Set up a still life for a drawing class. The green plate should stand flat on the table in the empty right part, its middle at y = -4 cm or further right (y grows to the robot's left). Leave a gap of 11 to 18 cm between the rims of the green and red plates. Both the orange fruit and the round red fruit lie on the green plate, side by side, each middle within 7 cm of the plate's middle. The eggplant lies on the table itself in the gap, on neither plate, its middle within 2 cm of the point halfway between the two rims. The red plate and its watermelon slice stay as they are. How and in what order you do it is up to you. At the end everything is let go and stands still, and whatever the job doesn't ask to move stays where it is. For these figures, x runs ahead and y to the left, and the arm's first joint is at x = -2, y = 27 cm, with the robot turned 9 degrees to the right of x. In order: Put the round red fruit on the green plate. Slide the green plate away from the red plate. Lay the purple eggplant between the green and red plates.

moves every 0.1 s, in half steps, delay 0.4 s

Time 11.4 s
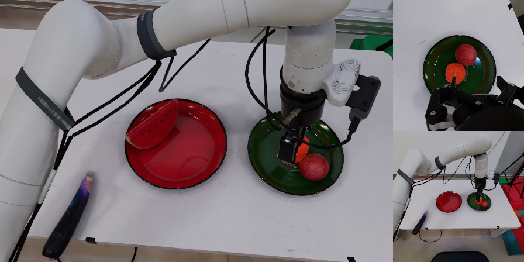C560 R546672342516598491453499412088e454591341

R408502531500466504500
R420526526500470504500
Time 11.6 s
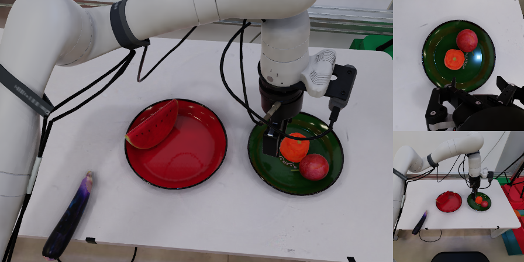C560 R538671345516598492461499408088e445589344

R449550520502476502500
R478564506502482502500
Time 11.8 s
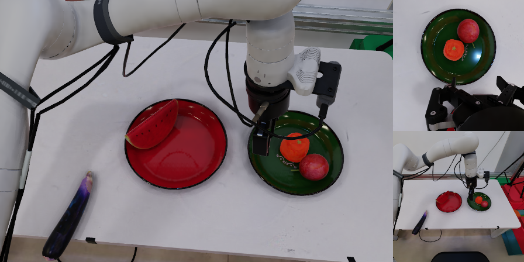C560 R532672346516599494469500405088e439588346

R492564503500486502500
R500538500500492500500
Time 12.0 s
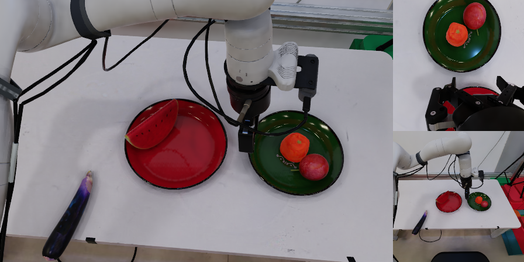C560 R525672348515599496478499402088e433586347

R498514498
hold
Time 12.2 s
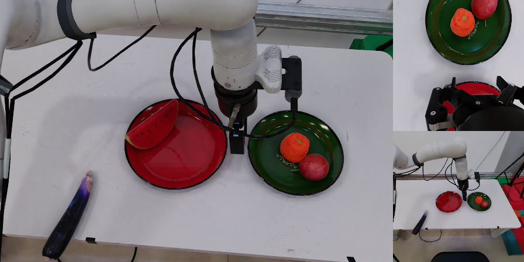C560 R519678351514599499490500401088e427588350

hold
hold
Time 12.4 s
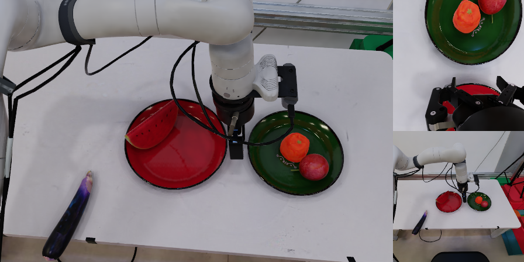C560 R519684351514599499494500400088e427589351

hold
R512524499
